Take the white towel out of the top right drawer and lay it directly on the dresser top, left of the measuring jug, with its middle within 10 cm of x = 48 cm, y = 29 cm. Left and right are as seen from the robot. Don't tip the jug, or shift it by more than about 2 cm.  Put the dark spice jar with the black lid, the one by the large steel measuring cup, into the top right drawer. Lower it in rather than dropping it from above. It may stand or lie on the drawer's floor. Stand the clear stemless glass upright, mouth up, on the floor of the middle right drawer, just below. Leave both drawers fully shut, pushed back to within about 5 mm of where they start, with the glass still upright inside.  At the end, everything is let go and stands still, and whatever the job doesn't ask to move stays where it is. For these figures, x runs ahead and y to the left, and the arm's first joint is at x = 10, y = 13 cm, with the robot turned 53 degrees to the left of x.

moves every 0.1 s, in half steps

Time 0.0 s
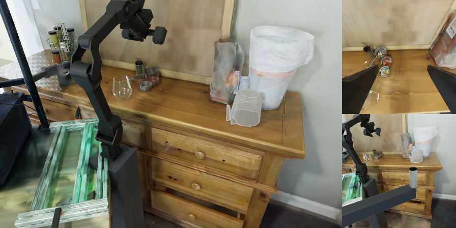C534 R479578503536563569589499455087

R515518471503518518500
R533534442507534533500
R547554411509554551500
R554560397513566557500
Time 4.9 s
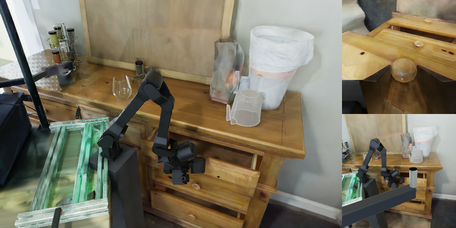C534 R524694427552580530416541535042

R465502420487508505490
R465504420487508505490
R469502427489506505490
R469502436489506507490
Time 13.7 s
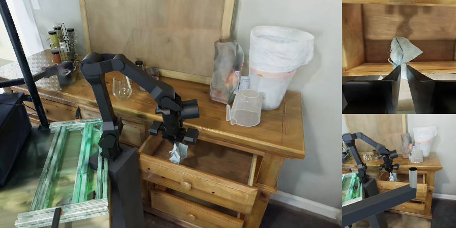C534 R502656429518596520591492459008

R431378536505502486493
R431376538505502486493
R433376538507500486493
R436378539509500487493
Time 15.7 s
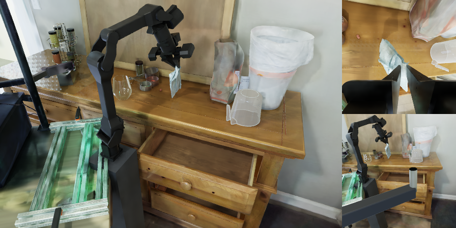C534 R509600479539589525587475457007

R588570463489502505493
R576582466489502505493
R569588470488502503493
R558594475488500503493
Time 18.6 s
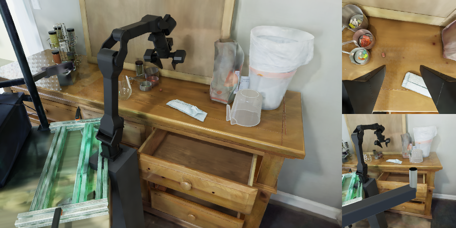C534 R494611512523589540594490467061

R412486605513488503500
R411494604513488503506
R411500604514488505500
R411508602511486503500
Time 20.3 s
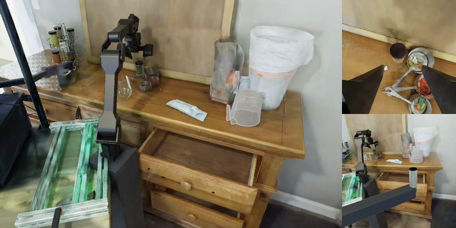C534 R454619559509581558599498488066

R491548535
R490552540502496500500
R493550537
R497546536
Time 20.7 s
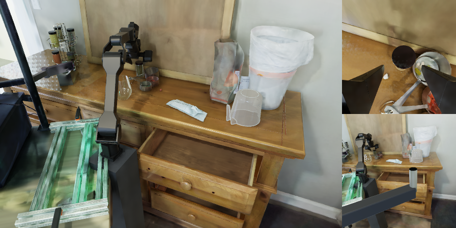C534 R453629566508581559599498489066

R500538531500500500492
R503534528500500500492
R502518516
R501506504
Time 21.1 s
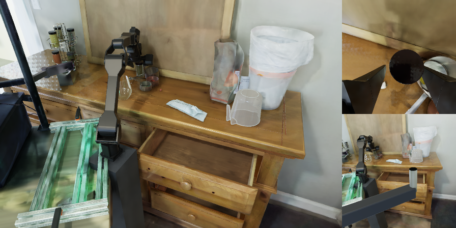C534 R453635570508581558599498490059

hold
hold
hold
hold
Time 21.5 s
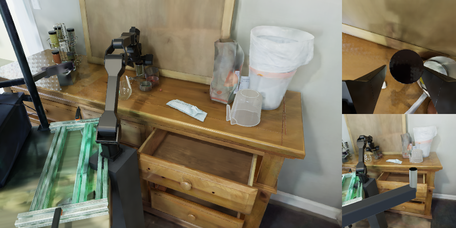C534 R453635570508581559599498490058

R500498500500500500460
R500498500500500500460
R500502500500500500460
R500500500500500500463
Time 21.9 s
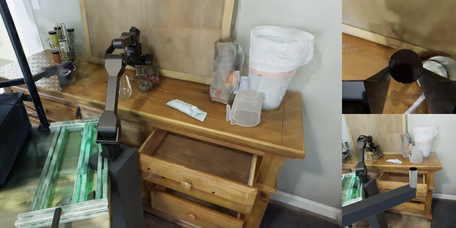C534 R453635570508581559599498490038

R500500500500500500463
R500500502500500500463
R498470500508500500490
R494438500514500498490
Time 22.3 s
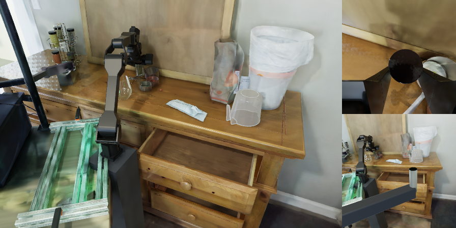C534 R453632570508579560599498490038

R495406489512500499490
R497392482508502500490
R519416437504506501490
R540444399504512499490
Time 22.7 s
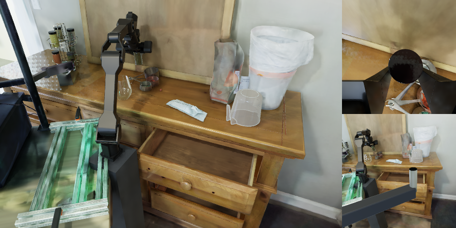C534 R455614562510576565599498487038

R554468374502516500490
R555476368500516500490
R552484365496516501490
R552490365492516500490
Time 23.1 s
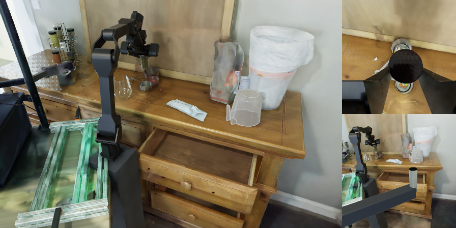C534 R466609536518576562597497476038

R551498363488518501490
R549502361485518500490
R549508363485518500490
R547510364487516499490
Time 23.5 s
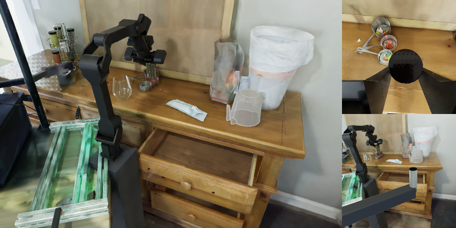C534 R476609508525582552593495464038

R549516363489514497490
R547520364489512497490
R547526364488508495490
R547528364490506494490
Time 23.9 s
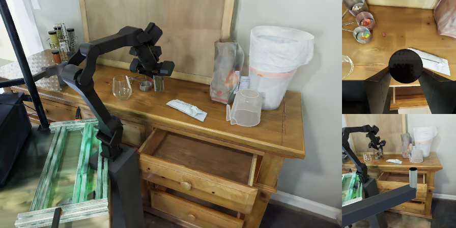C534 R486613480531584544590489458038

R548528366490506494490
R548528366490506494490
R544546375490506494490
R544562381492506494490
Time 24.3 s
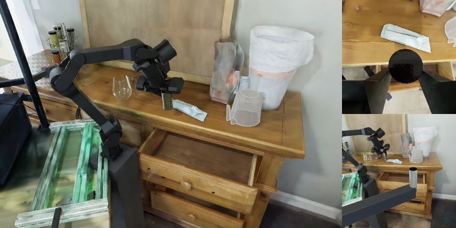C534 R496620453536586537587483455038

R536594408497506497490
R531618430500506498490
R522634459502504500490
R518636475504504499490
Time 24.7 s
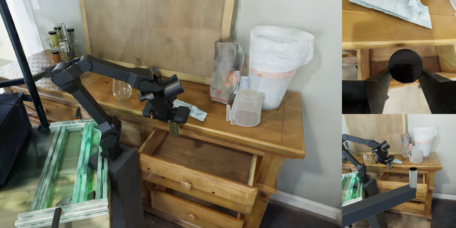C534 R501644440538585536585482451038

R513630486504504499490
R510622489504504499490
R503614497504504501490
R502608501
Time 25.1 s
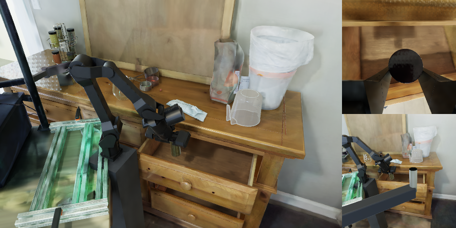C534 R503669439539584537584483449038

R505600511504504501490
R508592516506504499490
R513578526508502498490
R512570532508502498490
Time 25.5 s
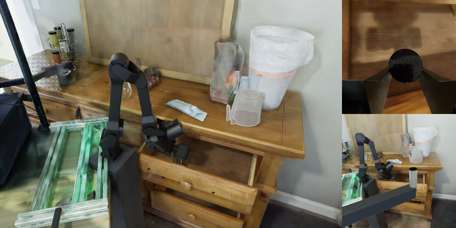C534 R505686443541582539583484447038

R513558534508502498490
R514548529508502498490
R508526516
R503508505
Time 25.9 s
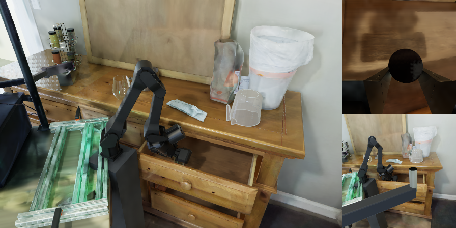C534 R507694448542580542582485445038

R500500500
hold
R500504500
R500508502
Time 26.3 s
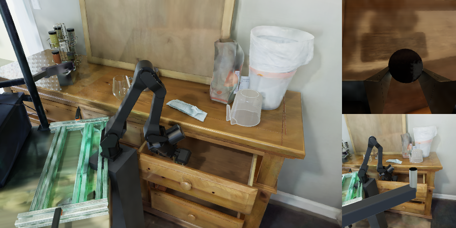C534 R507694448542580542582486445038

R501506504
R502506501
R502508501
R502506501
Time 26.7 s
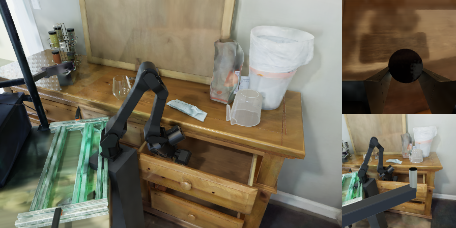C534 R507696448542580542583486445038

R500506502
R500508502
R502506501
R500500500
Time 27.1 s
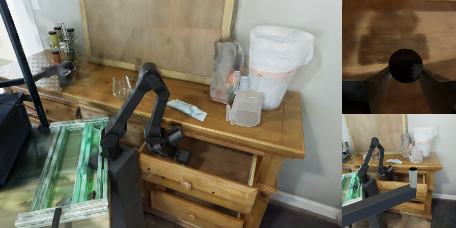C534 R508696449543580543582485445038

R500500500
hold
hold
hold
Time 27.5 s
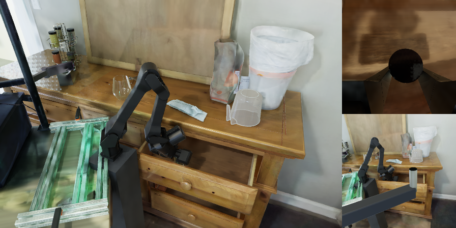C534 R508696449542580543583486445038

hold
R500500498500500498514
R498498499500500498512
R497490495500500500521
R493486489499500502509
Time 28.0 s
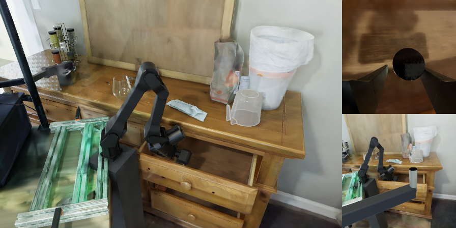C534 R507695448542580542582485445057

R487458474497500503505
R482434461493500504500
R479416450494510510494
R478410446496518516494
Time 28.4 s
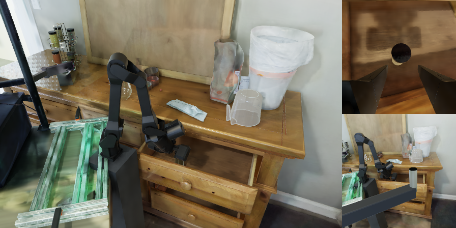C534 R504682440540584537581487443052

R493402440502544522485
R497404439508564533486
R505434439520588536485
R507462440525600535500
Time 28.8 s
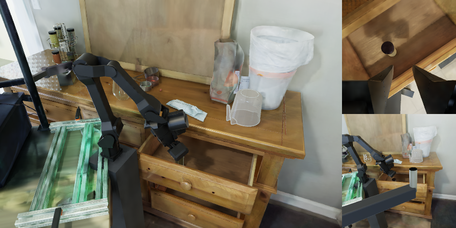C534 R503666428535590526545508411028

R508490444529608534488
R509500448531608531500
R509508448532610529489
R510510450532608529500
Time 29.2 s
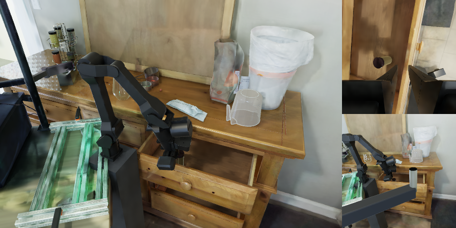C534 R505666418532593519468530410015

R510512450532608527491
R510514450531610525500
R510522450531610523495
R510532452532610521500
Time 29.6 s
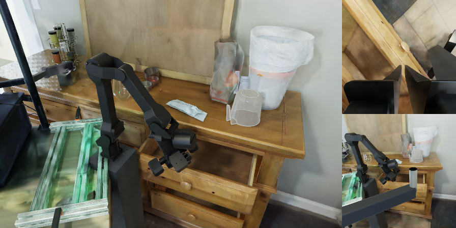C534 R508670408529595515411532466003

R509564456533600516495
R510588458534590512500
R509602473532570504500
R510604483531558500500
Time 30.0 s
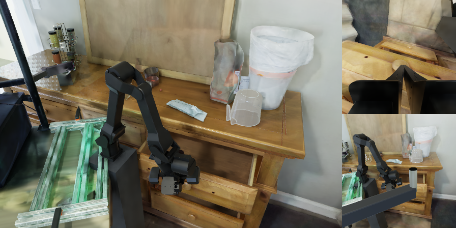C534 R510687401531593519408526528000

R514566513522530498500
R519526534514510498500
R526506561510498498500
R530502577510498498500
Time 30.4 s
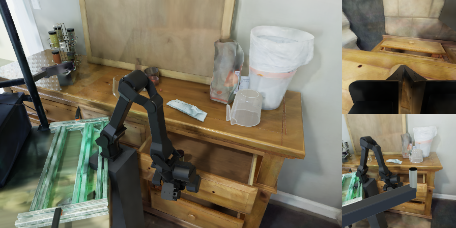C534 R512693406533592523410522538000

R500500500500500500500
R500500500500500500500
R498496490
R504500509
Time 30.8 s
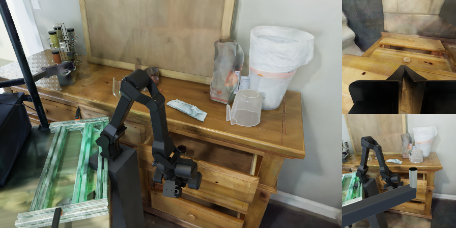C534 R513693408533591525410522538000

R499500494
hold
hold
hold
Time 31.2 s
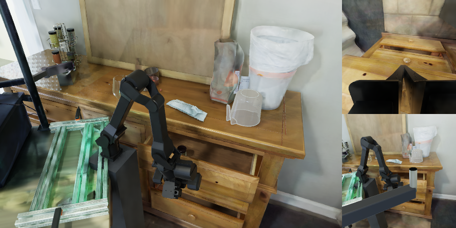C534 R513693407533591525410523538000

hold
R509498518502500500500
R519496534504500499500
R523496540505500497500
R522496536505500497500
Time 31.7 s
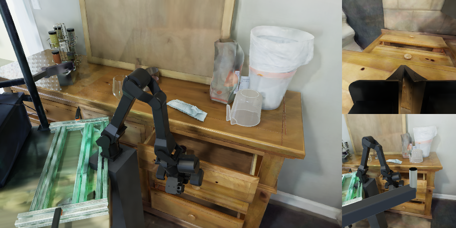C534 R516693414534590527410523538000

R516498531
R513500528504498499500
R512500524
R512500524
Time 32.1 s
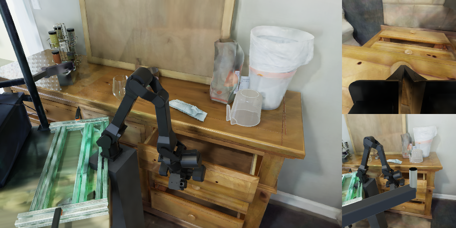C534 R519693419535589529410523538000

R512500530504500499500
R517498533505500497500
R521498540505498497500
R520498546505498497500
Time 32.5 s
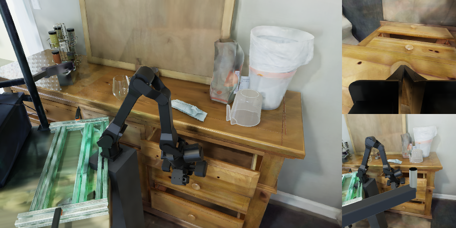C534 R522693426536588532410523538000

R526498553507498496500
R528498559507500496500
R531498562507498496500
R531498562507498496500
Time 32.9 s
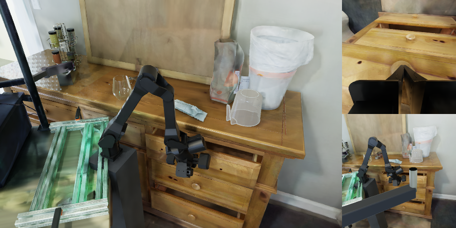C534 R527693437537585536411523539000

R530498560507500496500
R527498557507500496500
R519498534
R509498510
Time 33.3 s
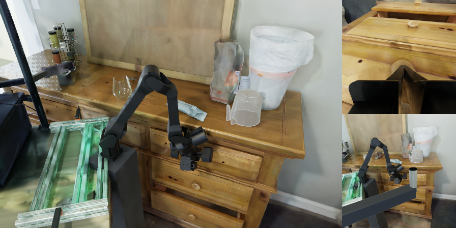C534 R531692447539583540411523539000

hold
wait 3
R503500503
R501502506
R501500506
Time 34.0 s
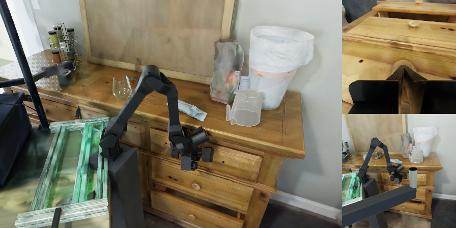C534 R532692447539583539411524539000

R501500506
R504500507
R504500509
R502500508
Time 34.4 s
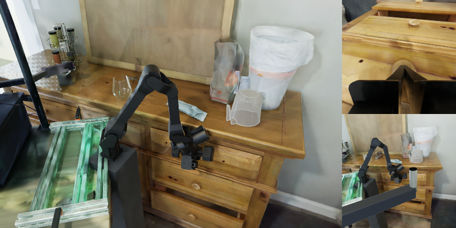C534 R532692448539583539411524539000

R502500508
R504500507
R504500507
R504500507
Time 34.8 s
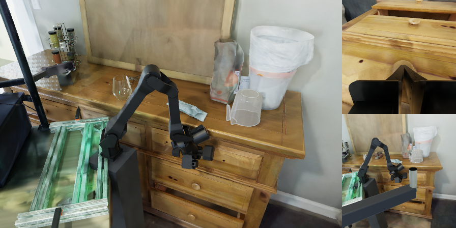C534 R533693449539583539411523539000

R504500507
R500500500
R500500500
hold
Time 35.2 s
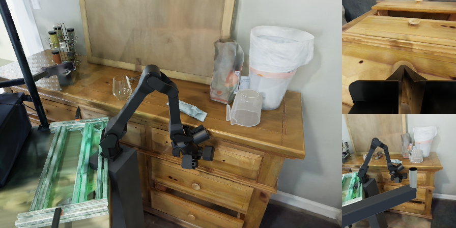C534 R533693449539583539411523540000

hold
hold
R491510482499500502514
R480522462497500505510
R473554451498500509524
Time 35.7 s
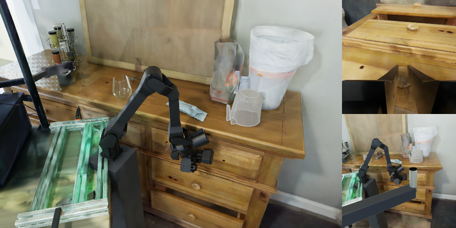C534 R530696444537585538411522539016

R473580453497500511510
R488604476499500511523
R499620496500500508512
R506624507500500508522
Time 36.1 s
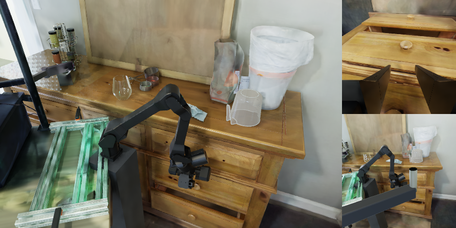C534 R528717440531587538409516539045

R505624505500502508512
R509612512501502506516
R511602520501500506506
R516574529500500502506
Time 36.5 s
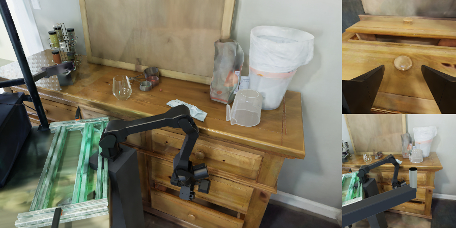C534 R530739443528588538409512539064

R519554534502500500500
R519538534
R516532531
R506516517
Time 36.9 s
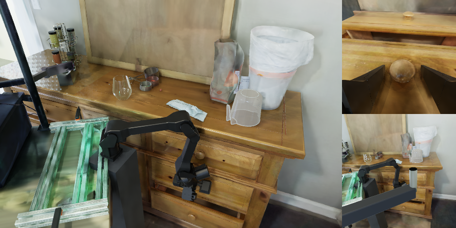C534 R532747449528588539409512539063

R501506504
hold
hold
hold
hold
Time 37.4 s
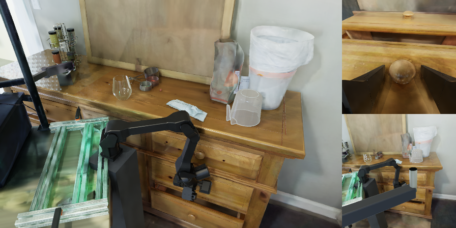C534 R533747450528588539409511540063

R500500500500500500460
R498502500500500500460
R502500500500500500460
R497500503500500502460
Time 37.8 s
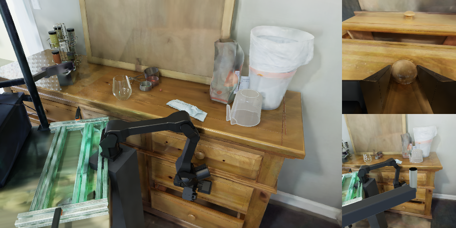C534 R533747449529588538409512540042

R496500501500500502460
R498500500502500500460
R484502471498500500490
R470502442497500503490
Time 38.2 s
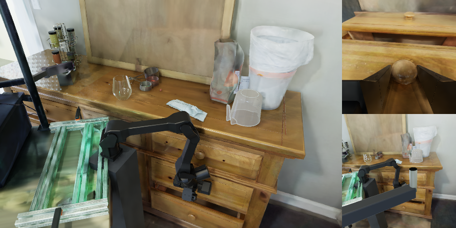C534 R532747446529588538409512540042

R460502417493500504490
R461500411493500504490
R458500410493502504490
R460500409493502504490
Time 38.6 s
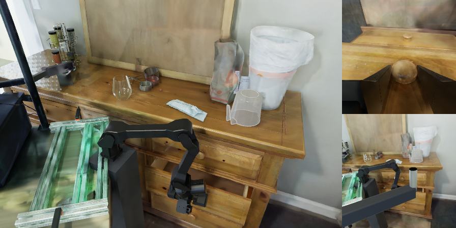C534 R525747429527590534409512539042

R458502410493500504490
R460502409495502503490
R463500419494502501490
R465500427494502501490
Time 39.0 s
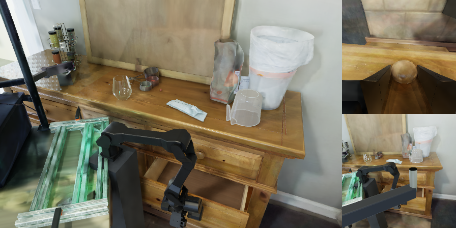C534 R518747412526592531409513539042

R477502458
R492502484
hold
hold
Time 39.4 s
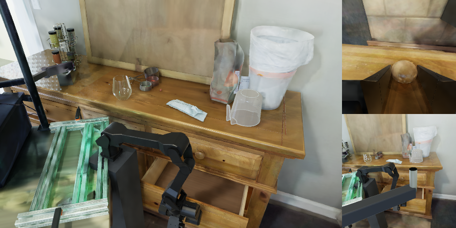C534 R516747408526592529409513539042

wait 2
R498500499500500502515
R498498499500500502515
R495482495499502502521
R491468490496500501507
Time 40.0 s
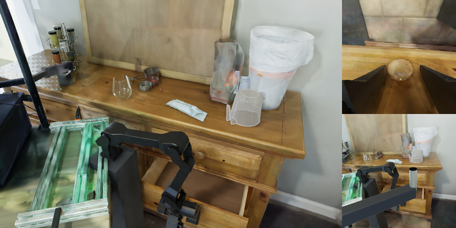C534 R514745409523593529409511539061

R489432482492496500500
R484404479488492501500
R480380503478462495500
R479368524472434489500
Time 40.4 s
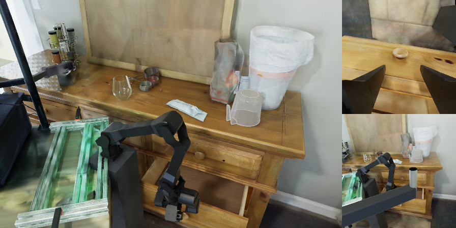C534 R510725408521595523404516522062

R483360537469414485500
R481360540471408485500
R485358537473402482500
R481358532475398482500
